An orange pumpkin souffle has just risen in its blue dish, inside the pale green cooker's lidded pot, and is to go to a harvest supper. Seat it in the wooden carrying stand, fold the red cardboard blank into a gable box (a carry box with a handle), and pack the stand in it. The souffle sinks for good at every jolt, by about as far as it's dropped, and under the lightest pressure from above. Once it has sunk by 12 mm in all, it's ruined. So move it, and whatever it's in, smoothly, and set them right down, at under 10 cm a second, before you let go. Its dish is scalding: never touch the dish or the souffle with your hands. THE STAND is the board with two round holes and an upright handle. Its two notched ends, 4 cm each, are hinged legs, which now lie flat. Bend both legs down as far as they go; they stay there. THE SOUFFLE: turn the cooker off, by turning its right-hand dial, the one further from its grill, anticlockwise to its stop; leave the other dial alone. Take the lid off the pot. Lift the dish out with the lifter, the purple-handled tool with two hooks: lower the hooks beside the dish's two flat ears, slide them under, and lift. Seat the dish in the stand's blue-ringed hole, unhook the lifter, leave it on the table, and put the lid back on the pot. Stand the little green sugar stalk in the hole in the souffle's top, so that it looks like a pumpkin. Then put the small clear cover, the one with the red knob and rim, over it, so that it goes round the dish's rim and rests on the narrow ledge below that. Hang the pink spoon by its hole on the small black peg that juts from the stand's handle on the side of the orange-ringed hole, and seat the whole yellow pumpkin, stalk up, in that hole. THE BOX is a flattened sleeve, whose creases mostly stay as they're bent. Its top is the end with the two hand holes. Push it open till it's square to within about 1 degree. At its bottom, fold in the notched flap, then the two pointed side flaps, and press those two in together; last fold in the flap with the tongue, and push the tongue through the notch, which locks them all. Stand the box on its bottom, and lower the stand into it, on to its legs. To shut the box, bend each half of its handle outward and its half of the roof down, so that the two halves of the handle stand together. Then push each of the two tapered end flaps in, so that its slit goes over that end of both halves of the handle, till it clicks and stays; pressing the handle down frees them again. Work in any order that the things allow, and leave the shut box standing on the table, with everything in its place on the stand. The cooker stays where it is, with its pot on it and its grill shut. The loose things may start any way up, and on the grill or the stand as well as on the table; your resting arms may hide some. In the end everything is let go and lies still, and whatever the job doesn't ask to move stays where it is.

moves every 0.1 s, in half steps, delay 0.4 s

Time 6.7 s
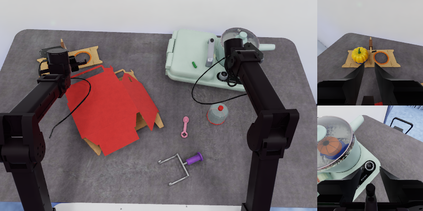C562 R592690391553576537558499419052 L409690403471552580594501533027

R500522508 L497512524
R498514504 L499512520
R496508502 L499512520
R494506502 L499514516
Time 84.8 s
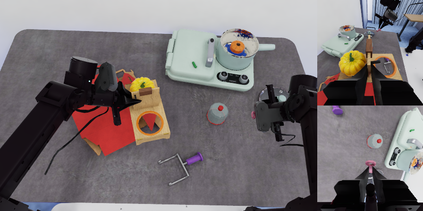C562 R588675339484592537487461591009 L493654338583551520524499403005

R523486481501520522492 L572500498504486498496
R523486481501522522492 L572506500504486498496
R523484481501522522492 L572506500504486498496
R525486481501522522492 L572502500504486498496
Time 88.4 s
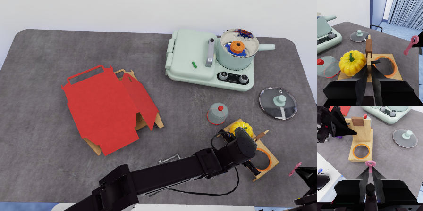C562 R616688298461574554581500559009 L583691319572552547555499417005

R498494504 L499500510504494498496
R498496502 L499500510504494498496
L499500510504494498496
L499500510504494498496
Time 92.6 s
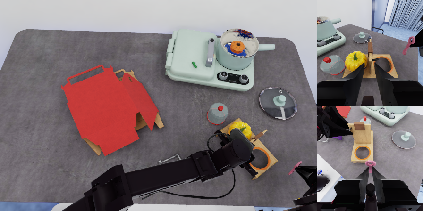C562 R616688298461573556581499558009 L579686318572549550557500418026

R461482512508502506492 L466498542502498498500
R443480515510502509492 L468508544504502496500
R441478517512502509492 L465514550
R439494519511502511492 L463508560502500496500
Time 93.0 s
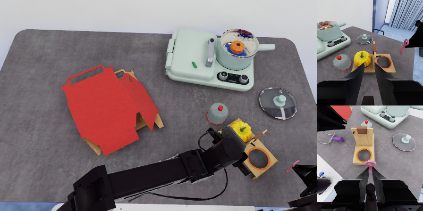C562 R612685299460571558581499558009 L571680319571548552559500419026

R435510521513502511492 L465504556504500496500
R443514521512502507492 L467506550504502496500
R461512520510502505492 L472508543
R477512517508502502492 L476506535502502498500
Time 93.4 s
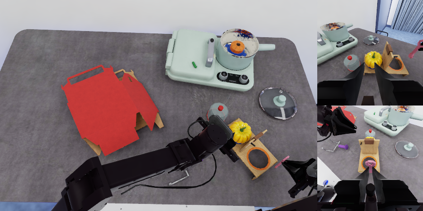C562 R602682302457565562582499558009 L564681329571545554560501420026

R483512515 L481508525
R487508513 L485512519500502500500
R491506512504502500492 L487512515
R498504508 L492512508
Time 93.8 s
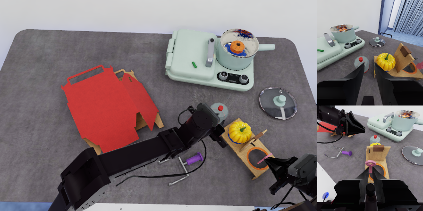C562 R591685305453559566582501558009 L558681340572540556561501421026

R500502508 L494516506
R499502510 L494516506498504502500
R499502512 L491516510
R499502512 L489514509
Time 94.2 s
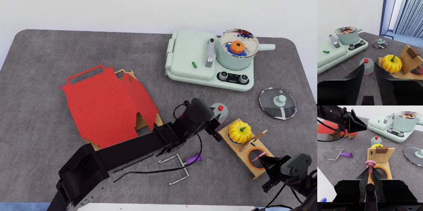C562 R587687307453557567582501557009 L555681345572538558562501421026

R497502512 L491516510498502502500
R500502508 L494516504
R504500506 L496516498
R504500504 L498514496
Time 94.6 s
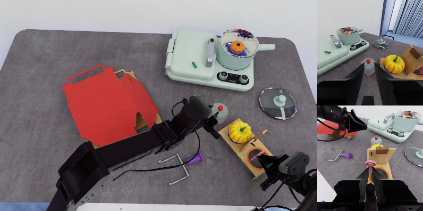C562 R587687308453557567582501557009 L554681347573537558562501421026

R504500504 L500514494
R504500504 L500514496
R504498502 L500514496
R504498502 L500512494
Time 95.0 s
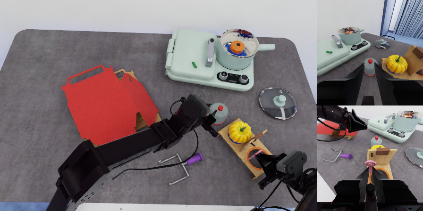C562 R586688309453557567582501557009 L553681349573536558562501421026

R504498502 L498510496
R504498502 L498510496
R504498502 L500510494
R504498502 L498510494
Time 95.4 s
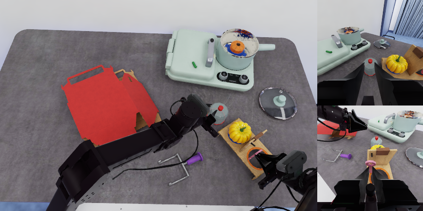C562 R586688309453557567582501557009 L553682349573537558562501421026

R504498502 L498512496
R504498502 L500510496
R504498502 L500510496
R504500502 L498510496
R504500502 L498512494
L498512496
L498512496
L498512494
L498512494
L498512496
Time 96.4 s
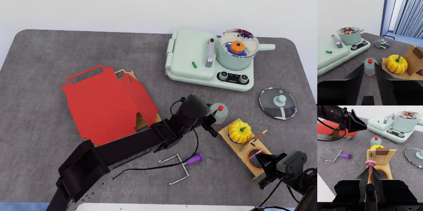C562 R586688309453557568582500557009 L553682349573536558562501421026

L500512496
L498510496
L498510496
L498512496
L498512496
R496498508500498500492 L508524500496502504512
R493496514 L516538507496502504512
R493498516500498502492 L525558515496502504507
R493500514 L529564520496502504500
R496500508 L521548513
R496502506 L519536511
R494504506 L523528513
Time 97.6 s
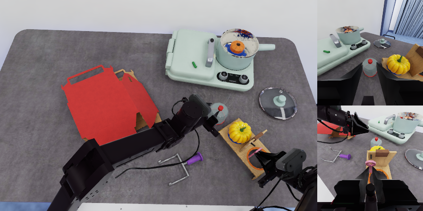C562 R585688311452557567581500558009 L556685350573537558562501421037

R494504506 L519530511
R496506504 L516530509496502504500
R496506502 L514526507496502504500
R496506502 L510524505494502504500
